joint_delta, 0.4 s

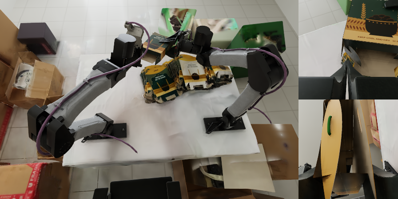R joints 26 99 54 35 -38 96, 357 9 218, 43 89 -14, -25 -3 -97, 47. L joints -36 61 49 -13 -10 -9, 295 123 225, 82 -39 -42, -40 -91 6, 0. Camera -176 132 776, 41 -7 -91, -8 -100 4

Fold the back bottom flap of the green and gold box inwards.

R506500500498486503494 L491502513509537492500
